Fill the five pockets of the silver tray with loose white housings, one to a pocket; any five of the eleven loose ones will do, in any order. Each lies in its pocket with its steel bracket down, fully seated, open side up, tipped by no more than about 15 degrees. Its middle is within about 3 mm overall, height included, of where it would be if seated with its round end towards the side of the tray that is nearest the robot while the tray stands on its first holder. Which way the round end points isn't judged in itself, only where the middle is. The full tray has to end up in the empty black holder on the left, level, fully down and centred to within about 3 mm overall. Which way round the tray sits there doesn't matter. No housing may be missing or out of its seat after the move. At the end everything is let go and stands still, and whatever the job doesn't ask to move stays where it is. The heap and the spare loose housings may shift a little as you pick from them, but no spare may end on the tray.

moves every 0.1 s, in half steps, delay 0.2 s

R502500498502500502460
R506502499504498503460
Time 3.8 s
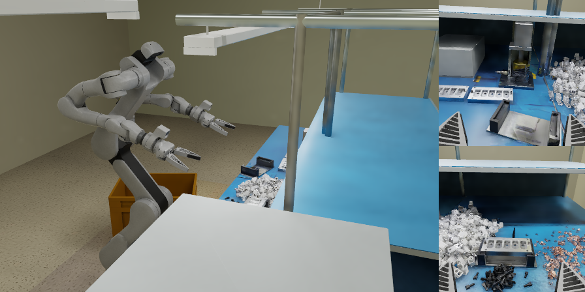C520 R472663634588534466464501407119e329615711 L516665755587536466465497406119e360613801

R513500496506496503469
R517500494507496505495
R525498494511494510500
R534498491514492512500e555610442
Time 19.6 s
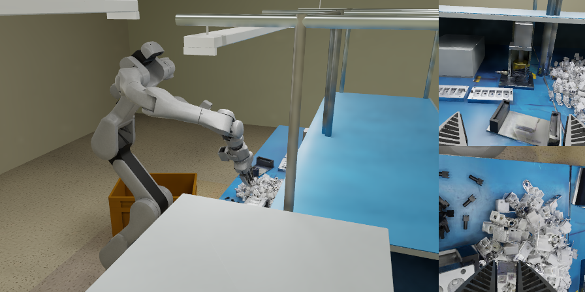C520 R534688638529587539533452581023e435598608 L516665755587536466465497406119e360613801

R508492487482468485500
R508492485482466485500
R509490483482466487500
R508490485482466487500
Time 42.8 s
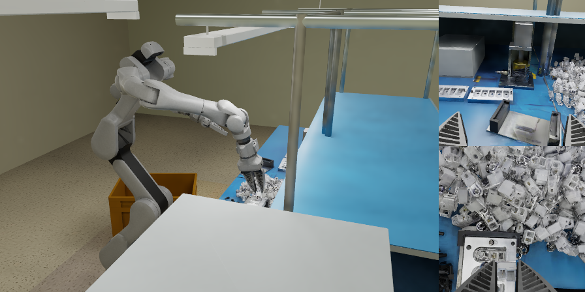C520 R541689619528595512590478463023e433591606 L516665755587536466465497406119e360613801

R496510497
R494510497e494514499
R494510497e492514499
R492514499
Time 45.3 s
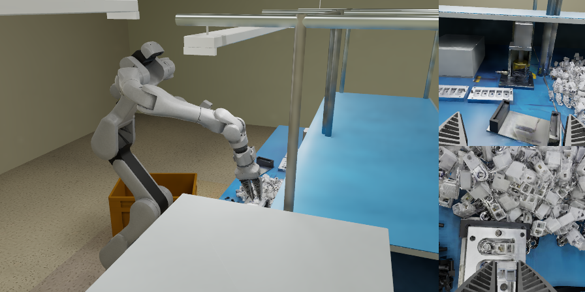C520 R538696616529595512590478462023e431595605 L516665755587536466465497406119e360613801

R496504499
R498504500
R498504500
R498504500
R500500500
hold
R498498500
hold
R505484497500500498500
R511470496499500496500
R512464498
R510464500
R507470507498500502500
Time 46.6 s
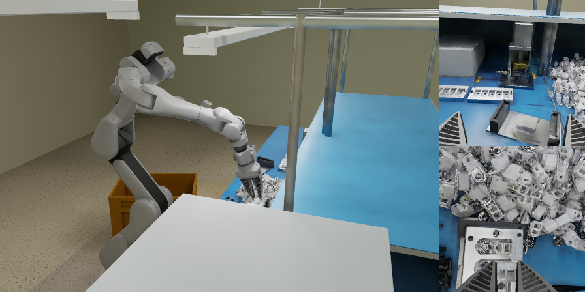C520 R539693616530595512590476463023e431594605 L516665755587536466465497406119e360613801

R508478515497500504500
R508484515
R503492507
R498498500
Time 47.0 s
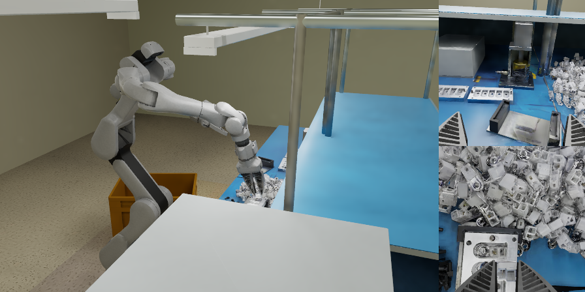C520 R540690618529595511590477463023e432593606 L516665755587536466465497406119e360613801

R496504497
R494508497
R492510499
R492508499
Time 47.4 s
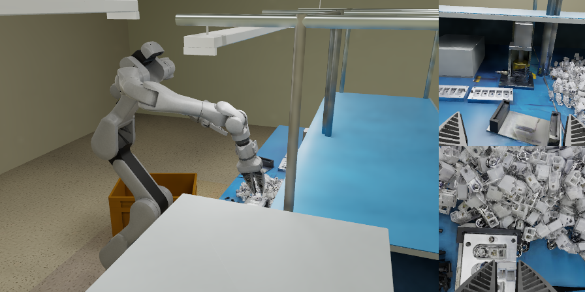C520 R540690618529595511590477463023e432593606 L516665755587536466465497406119e360613801

R492510499
R492512499
R492512499
R494508499
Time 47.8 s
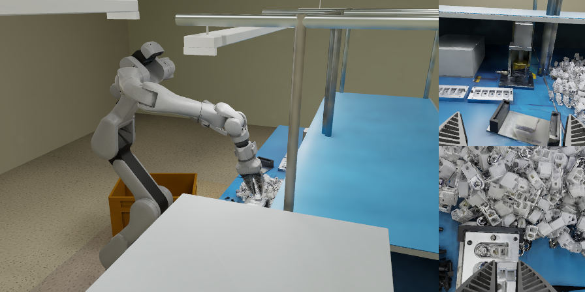C520 R539692617529595511590477463023e431593605 L516665755587536466465497406119e360613801

R496504499
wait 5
R498502500
R496506499
R496508499
R496508499
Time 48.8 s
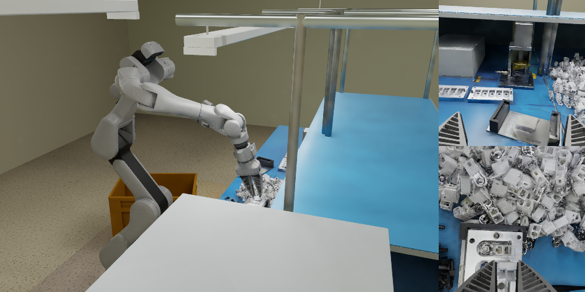C520 R539693617529595511590477463023e431594605 L516665755587536466465497406119e360613801

R496508497
R496508497
R496508497
R496508497
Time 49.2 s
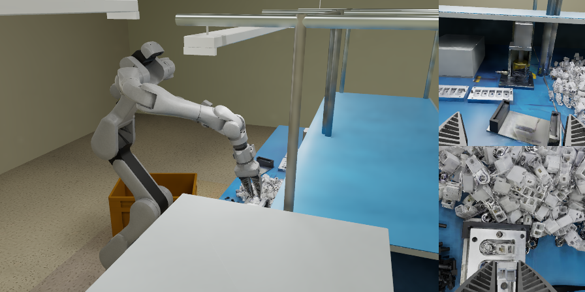C520 R538694617529595511590477463023e430594605 L516665755587536466465497406119e360613801

R496508497
R496508497
R498508498
R500510498
